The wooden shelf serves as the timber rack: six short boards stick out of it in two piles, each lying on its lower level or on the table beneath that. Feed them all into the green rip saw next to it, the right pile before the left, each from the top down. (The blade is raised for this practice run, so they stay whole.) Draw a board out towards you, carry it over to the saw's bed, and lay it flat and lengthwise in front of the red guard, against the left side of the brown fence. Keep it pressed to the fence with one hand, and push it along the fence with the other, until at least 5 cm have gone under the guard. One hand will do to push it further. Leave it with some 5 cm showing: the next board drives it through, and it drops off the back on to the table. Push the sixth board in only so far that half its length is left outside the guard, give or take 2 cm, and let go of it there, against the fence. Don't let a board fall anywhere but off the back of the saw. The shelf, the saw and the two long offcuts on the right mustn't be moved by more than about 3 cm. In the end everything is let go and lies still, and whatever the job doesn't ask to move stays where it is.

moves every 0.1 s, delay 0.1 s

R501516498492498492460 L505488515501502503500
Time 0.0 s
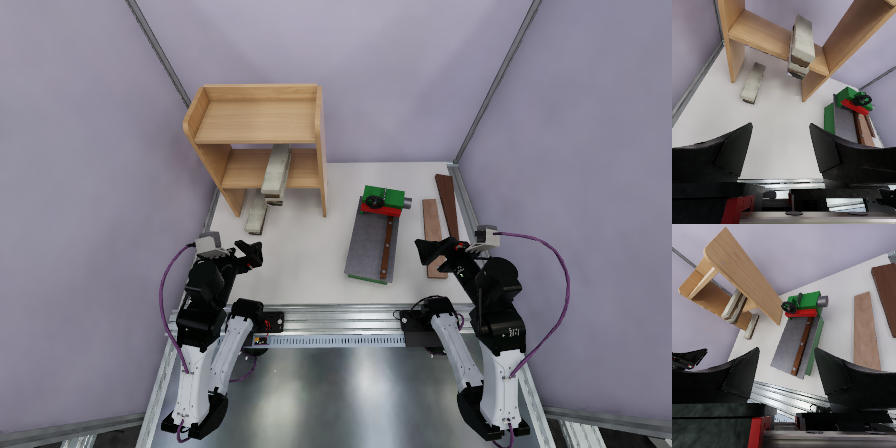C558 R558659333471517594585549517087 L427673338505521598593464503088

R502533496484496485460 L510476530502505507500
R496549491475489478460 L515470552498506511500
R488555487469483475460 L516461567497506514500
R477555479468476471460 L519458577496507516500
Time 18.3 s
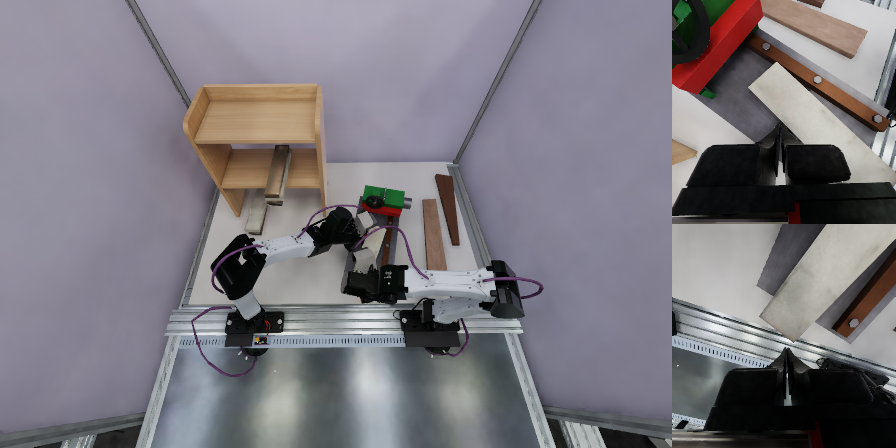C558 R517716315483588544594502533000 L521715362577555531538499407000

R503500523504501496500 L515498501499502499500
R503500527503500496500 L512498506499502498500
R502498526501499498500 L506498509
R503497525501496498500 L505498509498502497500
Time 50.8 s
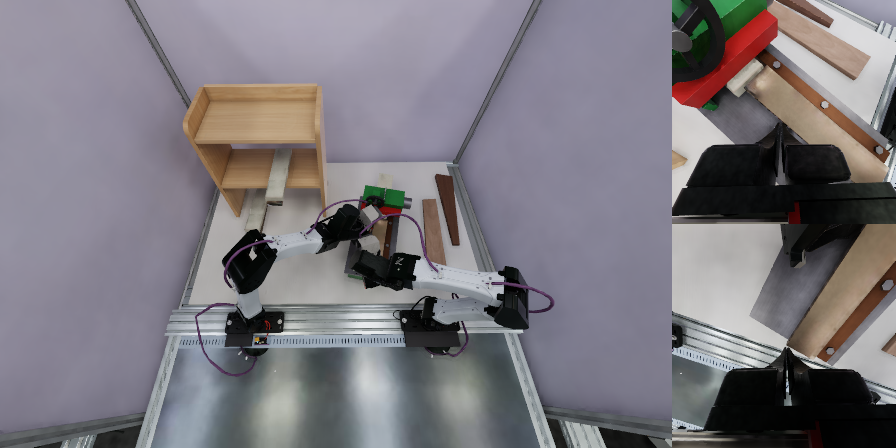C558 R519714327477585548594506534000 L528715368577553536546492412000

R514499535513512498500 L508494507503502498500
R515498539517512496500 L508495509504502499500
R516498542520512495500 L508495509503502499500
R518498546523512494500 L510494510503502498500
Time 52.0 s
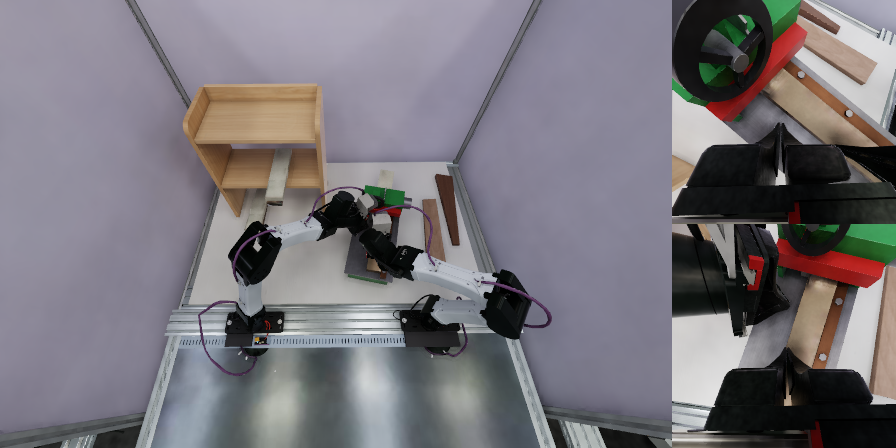C558 R526711361490557581599503510000 L525715378579553532544488411000

R511503540508500500500 L428482481494485519540
R509505536506498499500 L422477479494480519540
R509508526502498499500 L415478477493475518540
R509511517499499499500 L410480475492471518540
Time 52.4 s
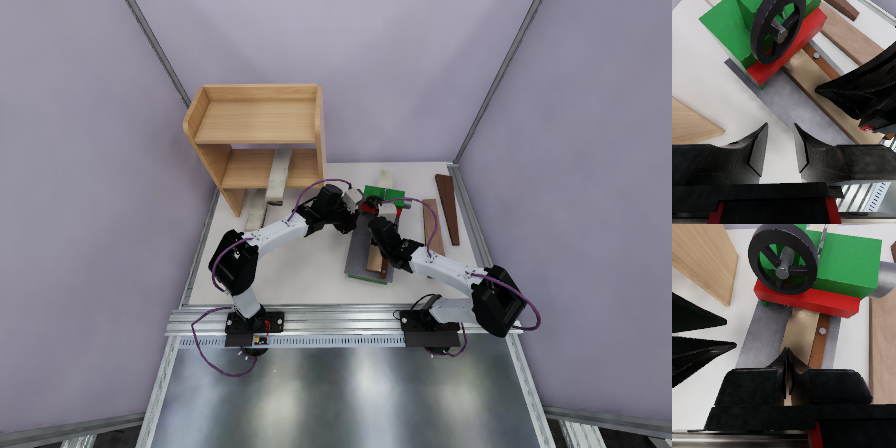C558 R531711374494550586600503506000 L509705377568561540555493417039

R505512493490494496500 L407482475492467515540
R501513473481489493500 L407482475492465512533
R504509445472486490500 L409478479494463508510
R509505422466484488500 L411474483497462504505
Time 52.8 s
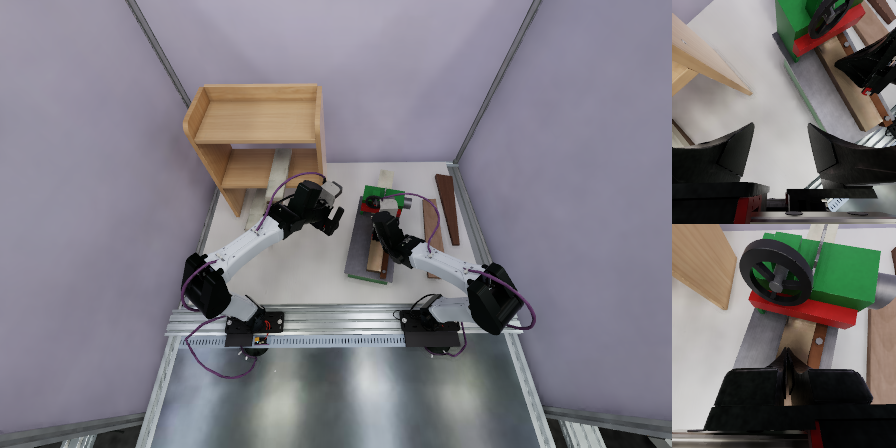C558 R532711375492554584600502509000 L486692373550566556576497435084

R514496402466483489500 L416472490500462501500
R516486392468482491500 L420469496504463499500
R516477393471482494500 L428468506507466498500
R518473396473484496500 L435466515511468497500
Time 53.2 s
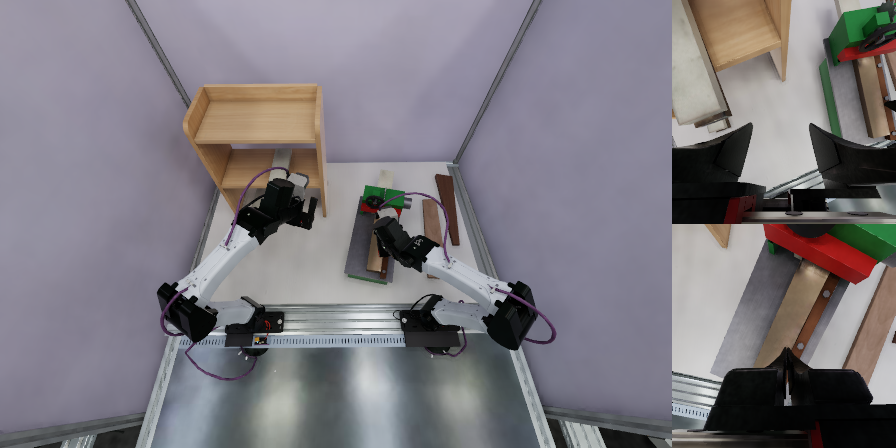C558 R534708352484575565596497527000 L464681373530563572593498463086

R518476411477487497500 L444470520510473498500
R517479424480490497500 L451475523509476499500
R513486449485494497500 L463481519507483500500
R507490467490496498500 L474486516506488500500
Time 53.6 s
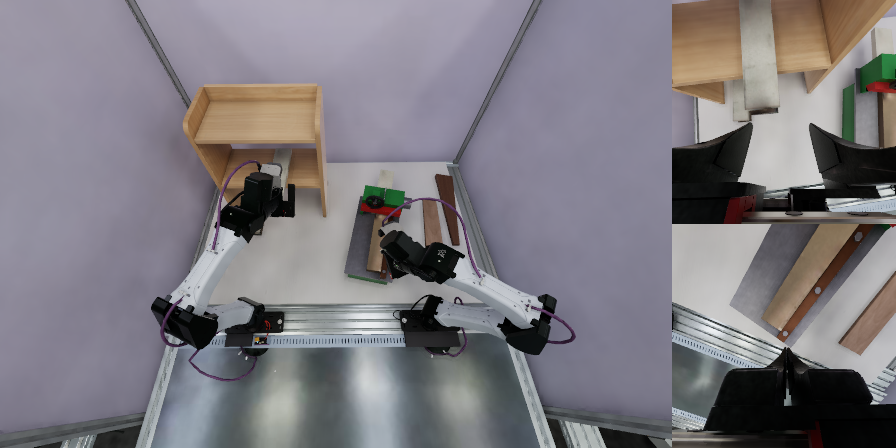C558 R536699328476585547590502543000 L447674379511556582599499487086

R504495482494498499500 L485493510503493500500
R502497489497499500500 L492496505502496501500
R500496493 L495496503502497501500
R499496495 L496495501502497500500
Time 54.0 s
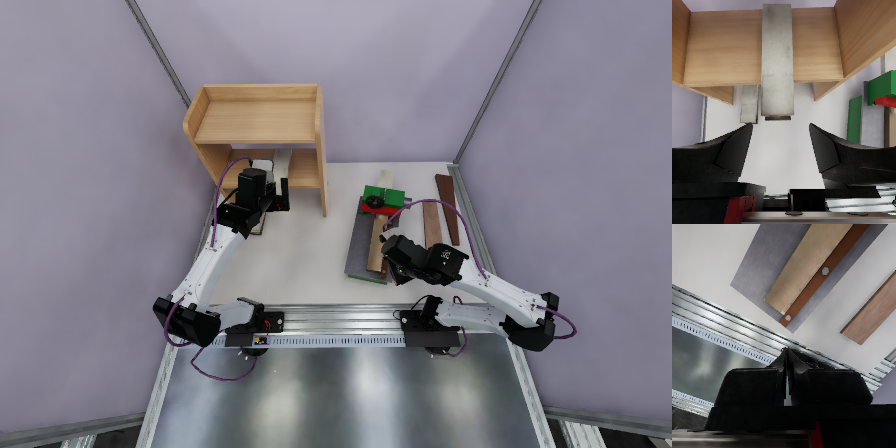C558 R538698323476588542589502546000 L443673382506554584600499493086

R499496495 L496495501502497500500
R500496496 L496496501501497501500
R500496497 L497496501
R500496498 L497496500
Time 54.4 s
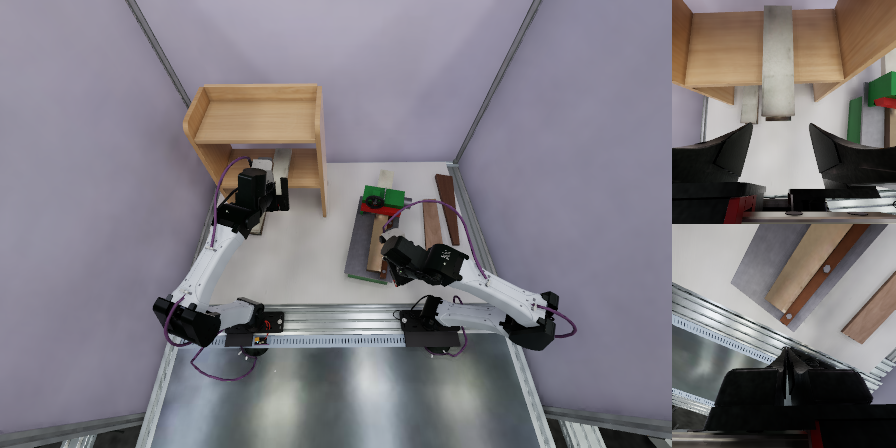C558 R538698322476588541589503546000 L443672382505554584600499494086

R500497499
L499502499
L500503499
L501503499
